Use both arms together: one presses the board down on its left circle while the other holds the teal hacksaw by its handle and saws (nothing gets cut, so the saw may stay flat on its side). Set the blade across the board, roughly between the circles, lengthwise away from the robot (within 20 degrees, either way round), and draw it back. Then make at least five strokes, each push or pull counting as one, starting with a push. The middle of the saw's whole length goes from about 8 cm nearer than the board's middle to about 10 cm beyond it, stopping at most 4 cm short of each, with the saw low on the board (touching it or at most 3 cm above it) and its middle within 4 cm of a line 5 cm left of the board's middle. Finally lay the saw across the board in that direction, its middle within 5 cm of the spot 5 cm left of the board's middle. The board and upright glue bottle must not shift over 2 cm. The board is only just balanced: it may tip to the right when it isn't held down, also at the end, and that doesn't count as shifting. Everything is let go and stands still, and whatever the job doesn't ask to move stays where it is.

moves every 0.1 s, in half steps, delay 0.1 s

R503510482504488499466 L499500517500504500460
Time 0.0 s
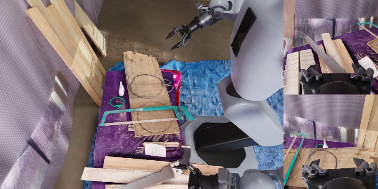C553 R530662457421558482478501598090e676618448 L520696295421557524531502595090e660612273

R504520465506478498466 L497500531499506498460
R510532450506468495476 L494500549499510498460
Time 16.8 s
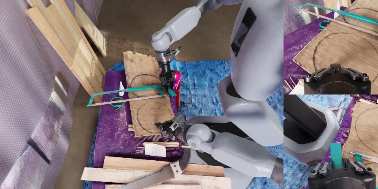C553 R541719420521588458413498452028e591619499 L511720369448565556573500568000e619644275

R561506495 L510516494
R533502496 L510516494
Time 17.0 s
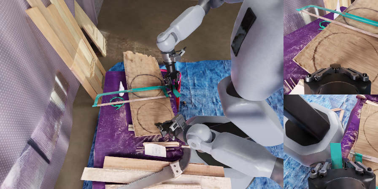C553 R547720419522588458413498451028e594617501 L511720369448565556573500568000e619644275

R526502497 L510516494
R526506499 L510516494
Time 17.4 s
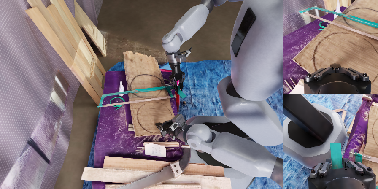C553 R553721419522588458413498451028e597615502 L511720369448565556573500568000e619644275

R517504499 L510516494
R513504500 L509516492
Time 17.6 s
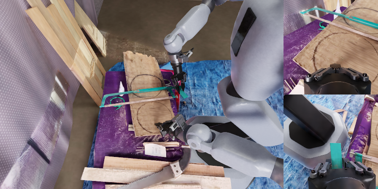C553 R555721419522588458413498451028e598615503 L511720369448565556573500568000e619644275

R510504499 L510516494
R508504501 L510516494
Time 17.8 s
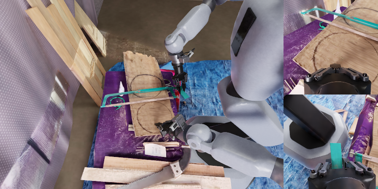C553 R556722419522588457413498451028e599614503 L511720369448565556573500568000e619644275

R510506499 L510516494
R510506499 L509516492
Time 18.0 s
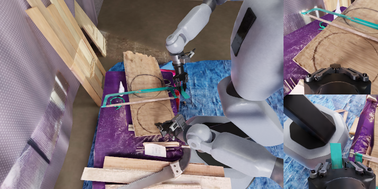C553 R557722419522588457413498451028e599614503 L511720369448565556573500568000e619644275

R511506501 L509516492
R507504502 L510516494
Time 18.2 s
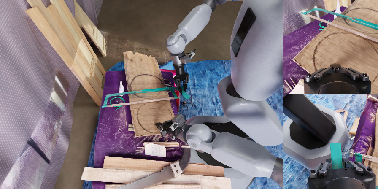C553 R558723418522588457413498451028e600614503 L511720369448565556573500568000e619644275

L510516494
L509516492
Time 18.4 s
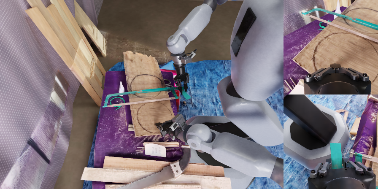C553 R559723418522588457413498451028e600614503 L511720369448565556573500568000e619644275

L509516492
L510516494
L510516494
L509516492
L509516492
L510516494
L510516494
L509516492
L509516492
L509516492
L510516494
R500500500500498500520 L510516494
R500500500500498500520 L509516492
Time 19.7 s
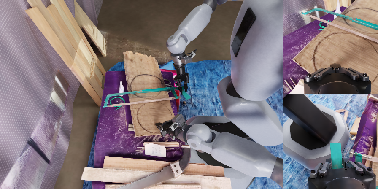C553 R559723419522588458413498451029e600614503 L511720369448565556573500568000e619644275

R499500498500500500518 L509516492
R496498498501500502506 L510516494
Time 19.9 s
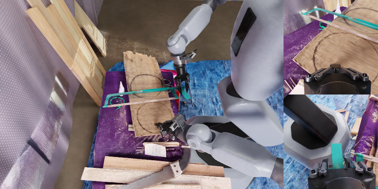C553 R559723419522588458413499451047e600614503 L511720369448565556573500568000e619644275

R496498498 L509516492
R497498497 L509516492
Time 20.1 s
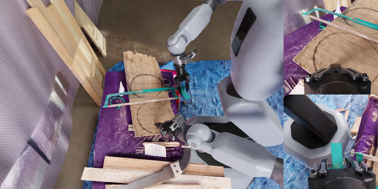C553 R559723419522588458413499451047e600614503 L511720369448565556573500568000e619644275

L509516492
R494480508 L509516492
R489460517 L510516494
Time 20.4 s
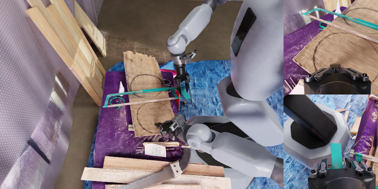C553 R559722419523588458413499451047e600613504 L511720369448565556573500568000e619644275

R480442530500500503540 L509494495
R479432534498500501540 L507472496
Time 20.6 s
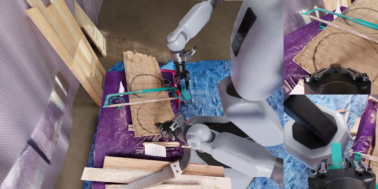C553 R558716422522588458413498451058e600609506 L511720369449566555573500568000e619643275

R479430534501500502531 L508440494499500498540
R477434532501500502512 L505416493500500500540
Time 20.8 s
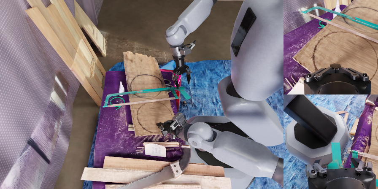C553 R556709425522588458413499451086e601604508 L512715368450567554573500568008e619642273

R484448524 L509416489501500502540
R485464520 L509428489501500502540
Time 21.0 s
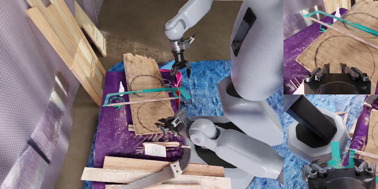C553 R554703428523588458413499451089e601601509 L513707367450567555573500568040e621640271

R490474513 L512446490500500500540
R493482511 L508462494501500502538e498480476
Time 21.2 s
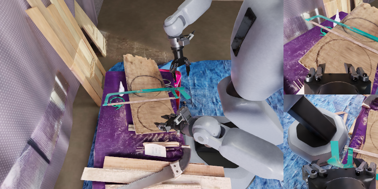C553 R553701429523588458413499451089e601599509 L514702366450567554573500568067e621638268

R495488507 L509472492501500502523e495478473
R497492505 L511476491500502500510
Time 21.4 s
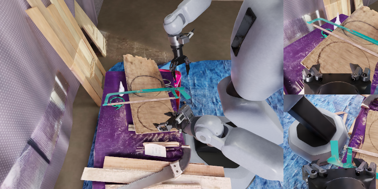C553 R553700429522588458413499451089e602598510 L515699364449567554573500568088e621636266

R497492505 L510476494
R497492505 L506480492
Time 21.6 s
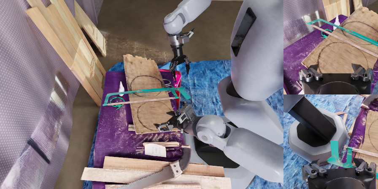C553 R553699430522588458413499451089e602597510 L516697364450567555573500568090e622634264

R495494504 L507484496
R495494504 L506486498
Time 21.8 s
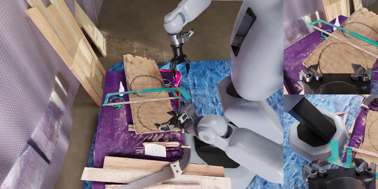C553 R553699430522588458413499451089e602597510 L516695363450567555573500568090e622633263

R498496504 L505488496e488482479
R498496504 L505488496e484480474
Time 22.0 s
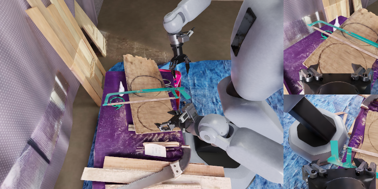C553 R553698430522588458413499451089e602597510 L517694363450567555573499568090e621632262

R497496503 L505488496
R497496503 L506488500
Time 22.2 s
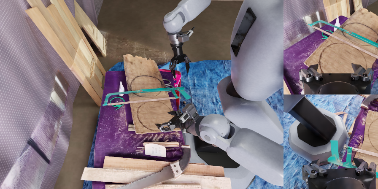C553 R553698430522588458413499451089e602597510 L517693362450567555574499568090e620630260

R497496503 L504492499
R498496504 L502496499e494494492
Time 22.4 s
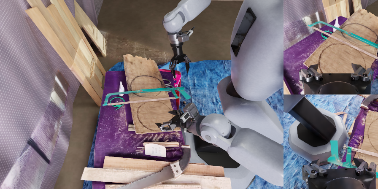C553 R553698430522588458413499451089e602597510 L518692362450567555574499568090e620629259

R498498501 Le492496494
hold
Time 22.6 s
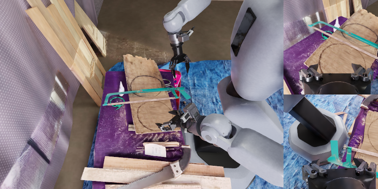C553 R553698430522588458413498451089e602596510 L518692362450567555573499568090e620629259

hold
hold
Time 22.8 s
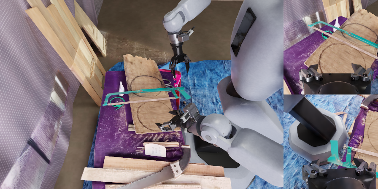C553 R553698430522588458413498451089e602596510 L518692362450567555573499568090e620629259

hold
hold
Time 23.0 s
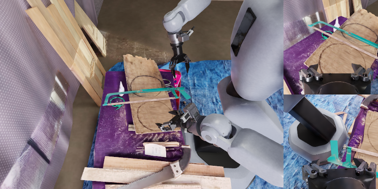C553 R552698430522588458413498451089e602596510 L518692362450567555573499568090e620629259

hold
hold
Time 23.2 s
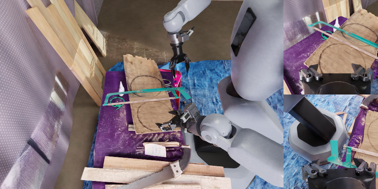C553 R552698430522588458413498451089e602596510 L518692362450567555574499568090e620629259

hold
hold
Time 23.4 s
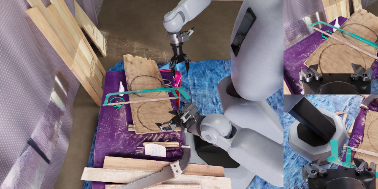C553 R552698430522588458413498451089e602596510 L518692362450567555574499568090e620629259

hold
hold
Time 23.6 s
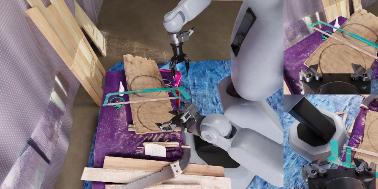C553 R552698430522588458413498451089e602596510 L518692362450567555574499568090e620629259

hold
hold
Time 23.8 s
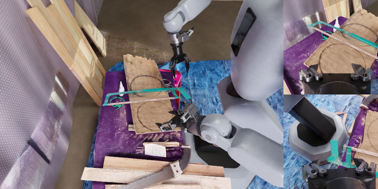C553 R552698430522588458413498451089e602596510 L518692362450567555574499568090e620629259

done
